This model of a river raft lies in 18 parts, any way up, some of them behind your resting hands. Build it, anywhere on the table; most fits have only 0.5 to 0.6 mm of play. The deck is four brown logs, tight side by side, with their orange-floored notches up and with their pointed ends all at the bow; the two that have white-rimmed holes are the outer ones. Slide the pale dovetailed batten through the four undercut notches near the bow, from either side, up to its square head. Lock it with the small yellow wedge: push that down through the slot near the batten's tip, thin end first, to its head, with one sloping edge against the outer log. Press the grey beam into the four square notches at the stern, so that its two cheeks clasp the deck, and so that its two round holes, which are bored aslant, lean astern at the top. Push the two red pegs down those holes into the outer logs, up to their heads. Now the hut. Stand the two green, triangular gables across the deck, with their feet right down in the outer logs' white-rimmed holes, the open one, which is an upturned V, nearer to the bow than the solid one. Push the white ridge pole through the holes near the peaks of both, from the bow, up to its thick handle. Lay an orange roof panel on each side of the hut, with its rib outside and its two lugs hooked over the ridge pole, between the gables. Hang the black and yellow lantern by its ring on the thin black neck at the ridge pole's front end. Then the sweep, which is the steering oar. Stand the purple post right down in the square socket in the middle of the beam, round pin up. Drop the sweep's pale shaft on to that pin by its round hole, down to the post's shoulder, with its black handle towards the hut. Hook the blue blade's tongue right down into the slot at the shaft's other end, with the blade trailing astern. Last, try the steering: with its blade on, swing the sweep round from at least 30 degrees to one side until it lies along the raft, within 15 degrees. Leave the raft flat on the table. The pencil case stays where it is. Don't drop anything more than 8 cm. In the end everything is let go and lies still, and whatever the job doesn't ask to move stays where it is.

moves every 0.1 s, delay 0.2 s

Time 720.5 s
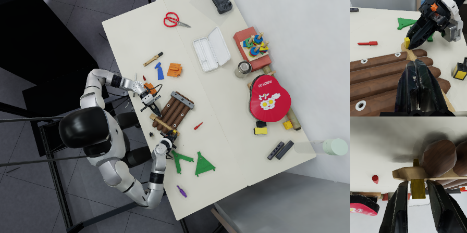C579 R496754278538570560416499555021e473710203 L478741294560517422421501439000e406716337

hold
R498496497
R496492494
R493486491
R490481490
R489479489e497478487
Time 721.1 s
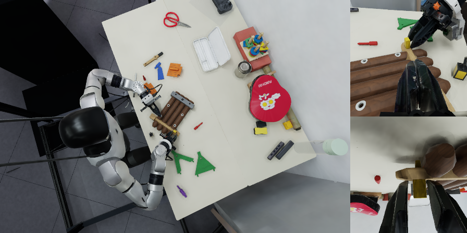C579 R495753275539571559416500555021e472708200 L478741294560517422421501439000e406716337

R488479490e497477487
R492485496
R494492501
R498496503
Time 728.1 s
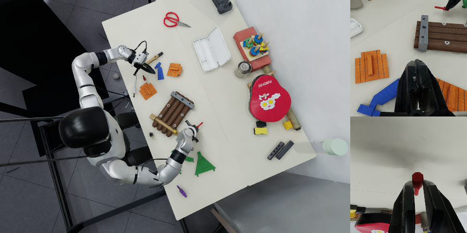C579 R524755283538587531434501575011e487701228 L472731347582538457453500412000e397695342

R500496503
R500497503
R500498501
hold
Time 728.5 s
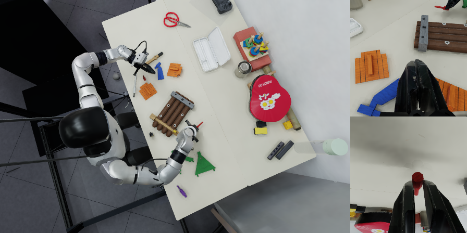C579 R524754283538587532434501575011e487701228 L472731347582538457453500412000e397695342

hold
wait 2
R500495501501505503490 L508502494499502497500
R499491502503509506490 L515504487497504495500
R499491504505513509490 L523509479496505495500
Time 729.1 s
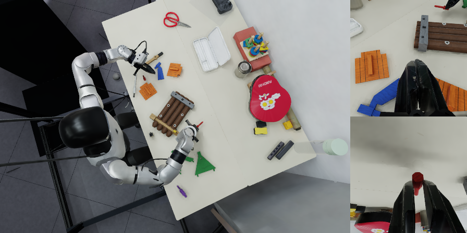C579 R524753284537587532435500576011e487701229 L473731347582537457453501412000e398696342

R498493505506514510490 L525515476496506497500
R498495505505512508490 L521514479497505498500
R499494505505512507490 L522514478497504498500
R499495506505512508490 L524514476497504497500
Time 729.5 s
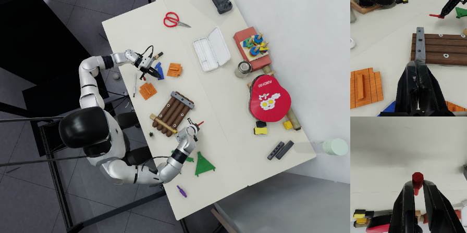C579 R524750285533589532448490585011e488701230 L482732340582528449447501415000e403704342

R498496506505512508490 L526512474497505497500
R498495507506514510490 L525513475497506496500
R498493509507517510490 L526512475496508495500
R497493510507519512490 L517509482497506496500
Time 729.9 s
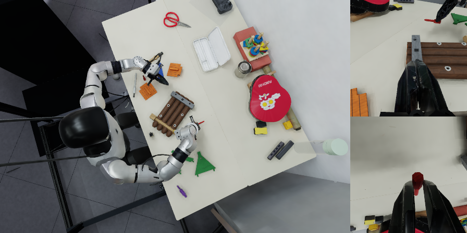C579 R524748287531590532462481590011e487702232 L490736332580522445443501418000e410711340

R498492511508519512490 L507506491499503499500
R498494511507519513490 L500502496
R498493511507519513490 L501500495
R498493512507519512490 L501500495
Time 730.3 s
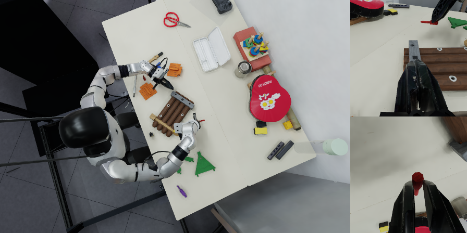C579 R524745291525591533485470594011e487703235 L495738329579518441440501420000e415716338

R498492512507519512490 L501500495
R498492514507519512490 L501499496
R498492514507519512490 L501498497
R498493514507519512490 L501498497
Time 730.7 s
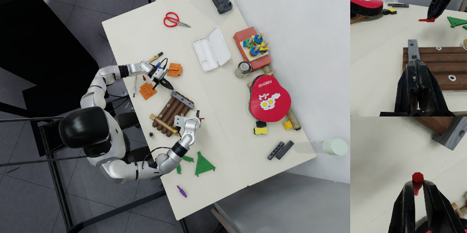C579 R523743295520591535511462592011e486703239 L495738328579519441440500420000e415716338

R498493513507518511490 L501499498
R497493514507518511490
R497493514507518511490
R497494515507519512490
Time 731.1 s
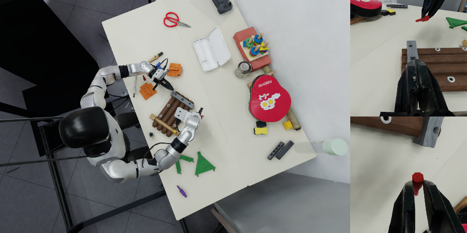C579 R523740300516591539537458583011e485703243 L495738328578518440439500421000e415716338

R498494514507519512490
R498495514507519512490
R498495514506518511490
R497496514506518511490
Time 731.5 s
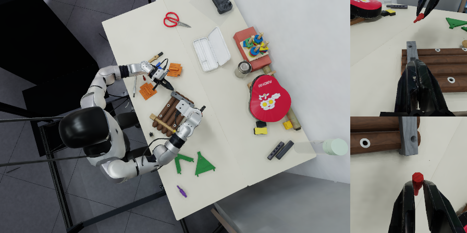C579 R523738305513589544560458568011e484703247 L495738328578518440439500421000e415716338

R498496513506518511490
R498497513506518511490
R498497513506518511490
R497498513506518511490
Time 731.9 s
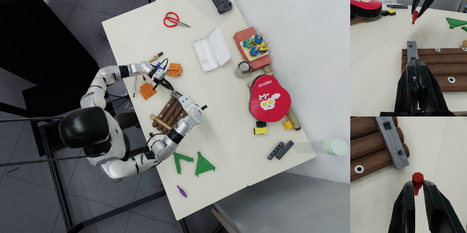C579 R522736309510587548579463549011e483702252 L495738328578518440439500420000e415716338

R498498512506519511490
R498498511506519511490
R498498511506518511490
R498499510506518510490
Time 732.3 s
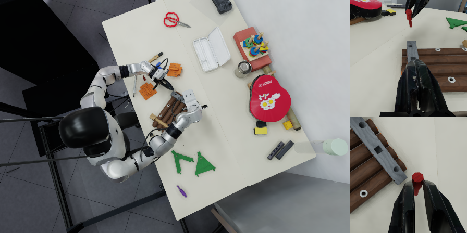C579 R522735313510584553592473527011e481699256 L495738328578518440439500420000e415716338

R498500510506518510490
R498500509505518510490
R498500508505518510490
R498501507505518511490
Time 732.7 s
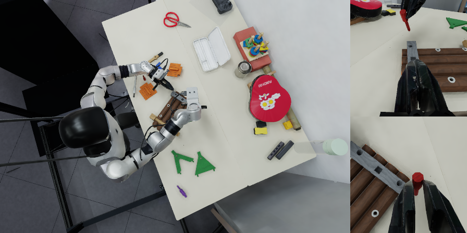C579 R522734317511581558599485503011e479697260 L495738328578518440439500420000e415716338

R498502506506518510490
R498502506506517510490
R498502505506517510490e500499501
R498504503504513507490
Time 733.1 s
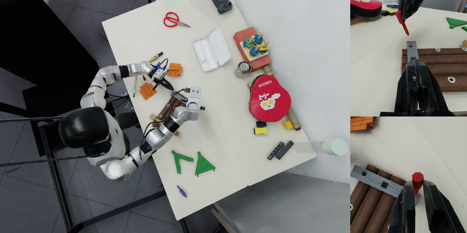C579 R521735319513578562598500480011e478695262 L495738328578518440439500420000e415716338

R498505501502508504490
R499505500501504500490
R498506500501503500490
R498505501500502500490
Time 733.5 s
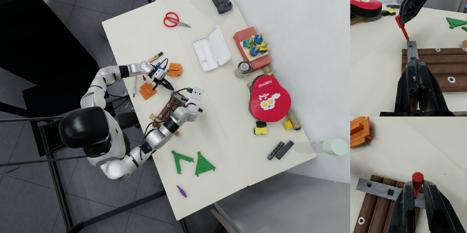C579 R521737319515576563594509467011e478697261 L495738328578518440439500420000e415716338

R499501502
hold
R499499501499498497490
R500498502499498497490
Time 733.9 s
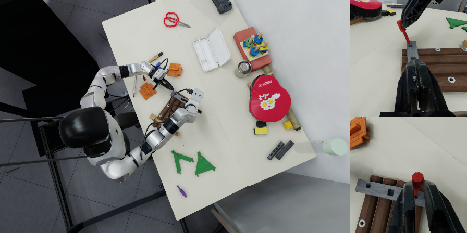C579 R520739318515576563592512464011e478699261 L495738328578518440439500420000e415716338

R500497502499498497490
hold
hold
hold
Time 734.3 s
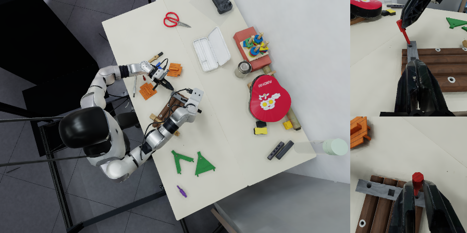C579 R520739319515576563593511465011e478698261 L495738328578518440439500420000e415716338

hold
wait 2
R499501499
R499502498
R498504497
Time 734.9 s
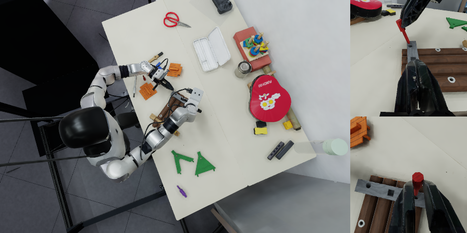C579 R520738319516576563593510466011e478699261 L495738328578518440439500420000e415716338

R499506497
R499506497
R499506497
R500506497
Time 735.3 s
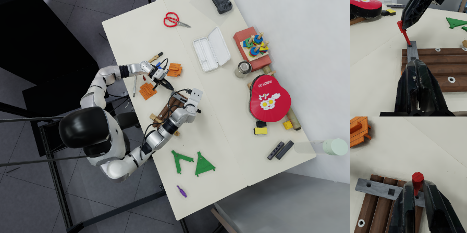C579 R520740319515575564594510466011e477701260 L495738328578518440439500420000e415716338

R500506497
R500505497
R500504498
R500503498
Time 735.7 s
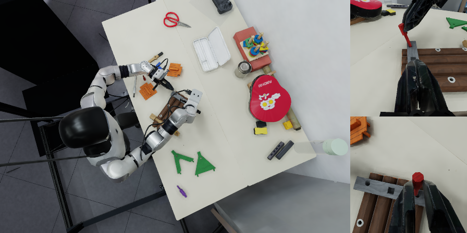C579 R519741318515575564593510466011e477702260 L495738328578518440439500420000e415716338

R500503498
R500503498
R500503498
R500503498
hold
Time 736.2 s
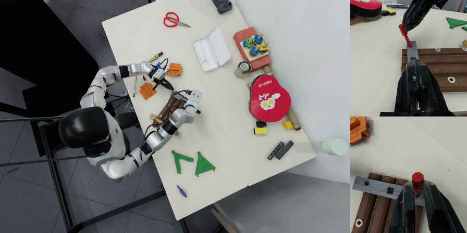C579 R520741318516576564593509466011e477702260 L495738328578518440439500420000e415716338

hold
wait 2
R499503499
R499506498
R498508498
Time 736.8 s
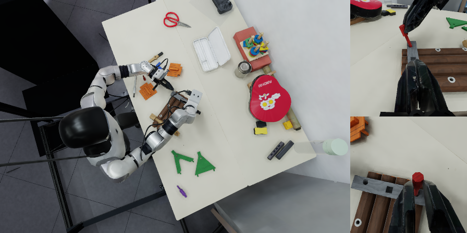C579 R520742317516576563593509465011e477703260 L495738328578518440439500420000e415716338

R498508499
R498507499501500499490
R499507499
R499506499
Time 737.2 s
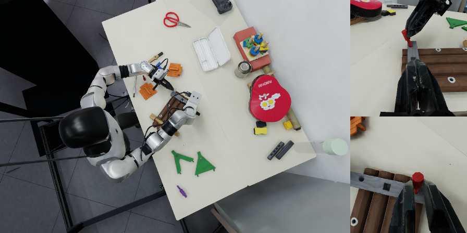C579 R519745316516576563593510465011e476706259 L495738328578518440439500420000e415716338

R499506500
R500504500
R500504500
R500504500
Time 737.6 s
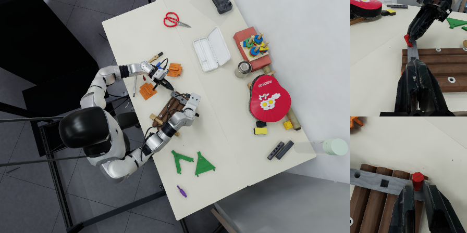C579 R518748315516576563593510465011e476708258 L495738328578518440439500420000e415716338

R500504500
R500503500
hold
hold
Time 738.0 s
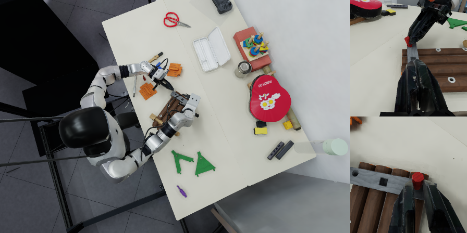C579 R518749315516576564593510465011e475709258 L495738328578518440439500420000e415716338

R499502500
hold
hold
hold
hold
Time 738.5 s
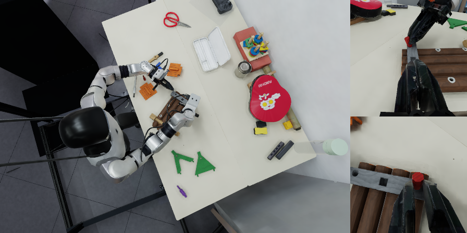C579 R518749315516575564593509465011e475709258 L495738328578518440439500420000e415716338

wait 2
R500500500
hold
R500500500500500500516
R500500500500500500516
R500499500500500500513
R502496501
R502496501
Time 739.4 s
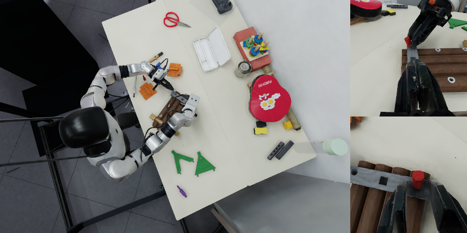C579 R518750315516576563593510465025e475709258 L495738328578518440439500420000e415716338

R502496501
R501496501
R501493499
R500489497
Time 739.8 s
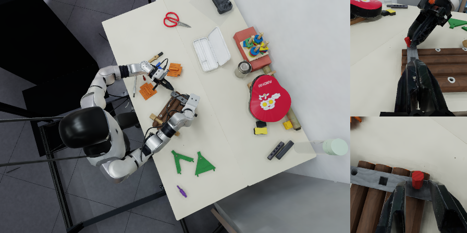C579 R518749316516576563593509465025e475709258 L495738328578518440439500420000e415716338

R499483494
R498480492
R497479490
R497479490
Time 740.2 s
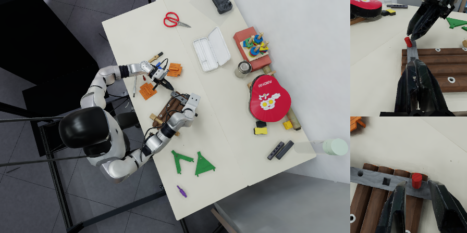C579 R518744314517575564593509466025e476709257 L495738328578518440439500420000e415716338

R498487493
R499495496
R499498499
hold
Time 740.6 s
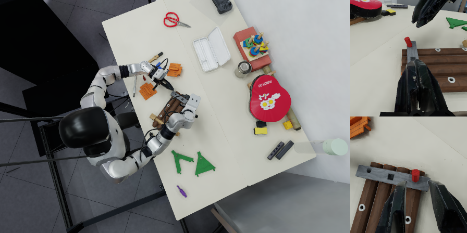C579 R517739312516575564593509465025e477709255 L495738328578518440439500420000e415716338

hold
hold
hold
hold
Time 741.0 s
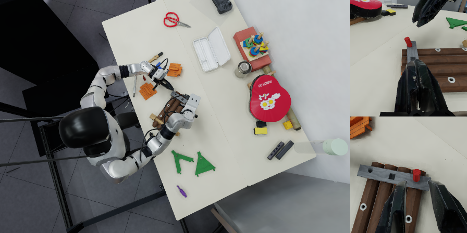C579 R517738312516575564593509465025e477710254 L495738328578518440439500420000e413715339

hold
R501499490503500498500 L489500505501493500514
R501499479506500496500 L479500509501485501512
R501497469507499495500 L469496512500482501520
R499494467508498495500 L470488512499483498513
R499493468507498496500 L471487513499485497507
R498494468507499496500 L470488514500486497508
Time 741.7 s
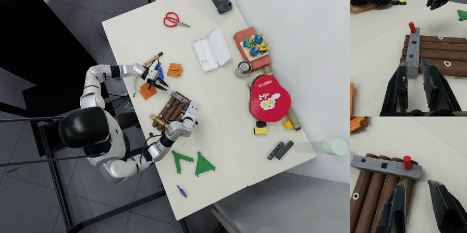C579 R519738302520570568594507465025e477717246 L484741332587524456455499411022e402711339

R499494467506499497500 L469489516500486497507
R499494465507499497500 L467490518500486498505
R499495477505499498500 L479490513500490497500
R498495477506498498500 L479491513501489497500
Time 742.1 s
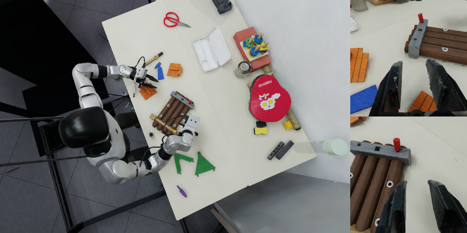C579 R519737289523565572594504466025e475722235 L471741337593525472471499404029e391703338

R499496471506499498500 L473495515501487498500
R500497461506500498500 L464498518500485500500
R500496475505499499500 L478494514501490498500
R500495474505499498500 L481496514501490498500e487495491
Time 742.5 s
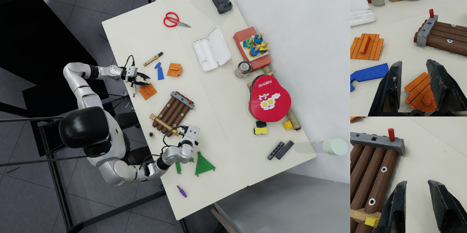C579 R519736278525561575594503467025e472724226 L461741341596526486485499401030e385698335

R500497469506499498500 L477501515501487500500e485497489
R500497460506500498500 L470506517500485502500
R501495460507499497500 L479507513501486502500
R501494459507499497500 L488509512501487501500
